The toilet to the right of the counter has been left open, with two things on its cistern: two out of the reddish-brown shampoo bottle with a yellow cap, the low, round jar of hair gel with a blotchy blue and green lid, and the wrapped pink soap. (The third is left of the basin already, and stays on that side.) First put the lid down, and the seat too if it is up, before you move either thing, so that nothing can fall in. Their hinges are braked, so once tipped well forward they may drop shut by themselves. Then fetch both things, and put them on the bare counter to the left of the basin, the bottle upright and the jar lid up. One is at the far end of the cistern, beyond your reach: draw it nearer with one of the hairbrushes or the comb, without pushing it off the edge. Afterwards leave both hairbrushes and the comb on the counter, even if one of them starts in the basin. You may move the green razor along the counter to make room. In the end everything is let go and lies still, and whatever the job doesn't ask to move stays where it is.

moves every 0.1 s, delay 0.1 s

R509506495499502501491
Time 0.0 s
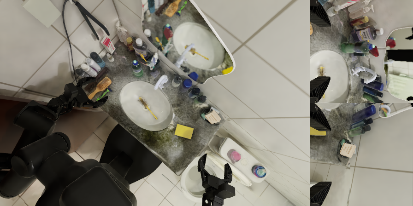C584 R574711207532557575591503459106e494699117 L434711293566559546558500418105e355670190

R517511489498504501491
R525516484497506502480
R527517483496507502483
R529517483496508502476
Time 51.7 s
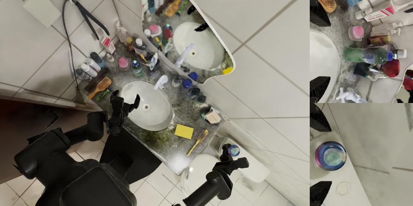C584 R630785198562574527540500408104e526700141 L460739293518560578597500478105e369695216

R509523506
R508521506
R504512504500501500460
R501504502500501500460
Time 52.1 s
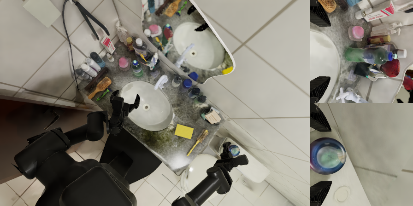C584 R634793200562574526540500408103e531697149 L460739293518560578597500478105e369695216

R499500501500500500460
R499500500500500500460
R499501500500500501460
R500500500500500500460
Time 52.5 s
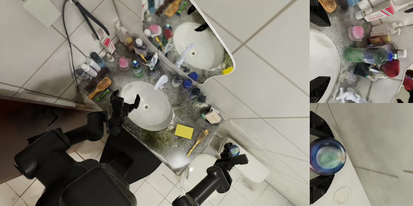C584 R634794200562574526539500408079e532697150 L460739293518560578597500478105e369695216

R500500500500500500460
R498491500
R496481501
R497469501
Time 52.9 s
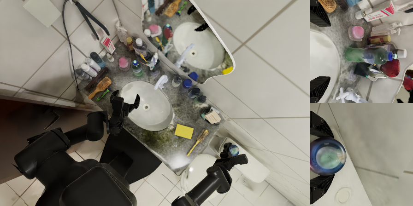C584 R632792200561575526539500408079e531698148 L460739293518560578597500478105e369695216

R498462500
R497460500
R497459500
R499474500
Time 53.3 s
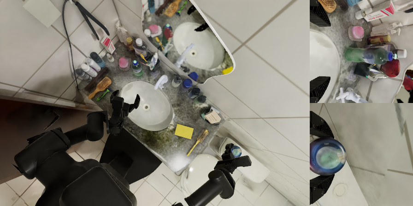C584 R630779200561575526539500408079e527699141 L460739293518560578597500478105e369695216

R503489500
R501499499
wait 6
R486485503500496500490
R470471507500492500490
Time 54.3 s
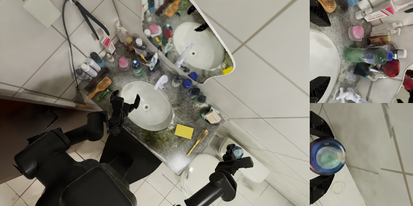C584 R629774201561575527540500408079e525700138 L460739293518560578597500478105e369695216

R463462509501489499490
R460461508500489499490
R464466507500490499490
R468471509500491500490
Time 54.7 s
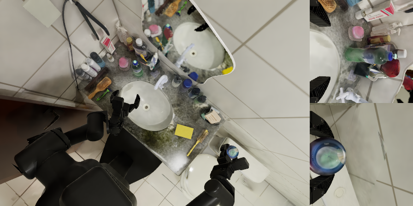C584 R614760204557574535553500415079e519700129 L460739293518560578597500478105e369695216

R471477509500492500490
R472478511500492499490
R471483513500491500490
R471485516500491500490
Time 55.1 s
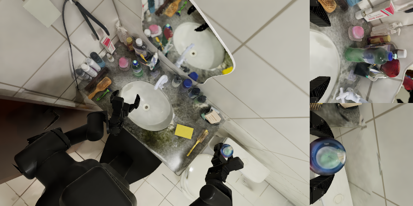C584 R602751208552574542562500422079e516699124 L460739293518560578597500478105e369695216

R470488520500491500490
R469491522500491500490
R470494523500491500490
R471497524500491500490
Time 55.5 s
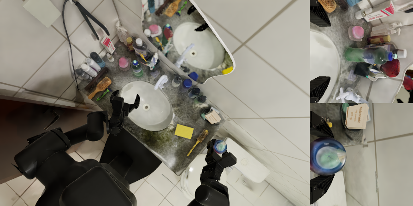C584 R591746216547574548571500430079e515699123 L460739293518560578597500478105e369695216

R471499526500491500490
R471499527500491500490
R471499527500491500490
R472499527500491500490
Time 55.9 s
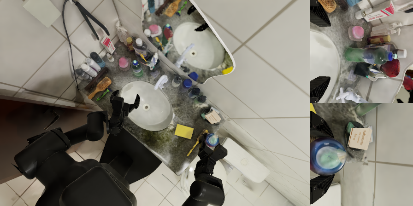C584 R580746226541574553579500439079e516699124 L460739293518560578597500478105e369695216

R472499527500491500490
R472498527501491500490
R472498527501491500490
R472499527500491500490
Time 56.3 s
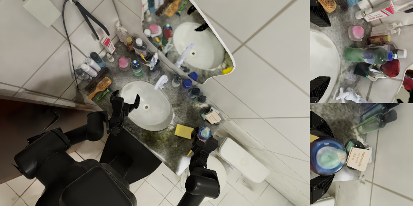C584 R569745236535574557586500449079e517700128 L460739293518560578597500478105e369695216

R472499527500491500490
R472500527500491500490
R471503527500491501490
R471504527500491501490
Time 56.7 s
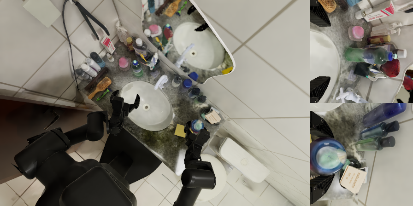C584 R558745246528574561591499459079e520701133 L460739293518560578597500478105e369695216

R473507527500492500490
R475510528500492500490
R476515528500492501490
R478518527500493501490
